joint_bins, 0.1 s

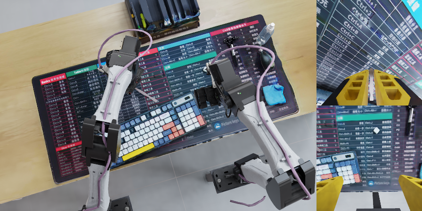R joints 8 74 61 -59 3 8, 271 -219 141, 31 0 -95, 0 -100 0, 94. L joints -28 134 114 -69 0 -70, 405 36 36, 1 -2 -100, 67 -74 2, 9. Camera 53 43 1223, 21 -7 -98, -28 -96 0

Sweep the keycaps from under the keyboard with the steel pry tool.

128 128 128 128 128 128 255 128 128 128 128 128 128 0
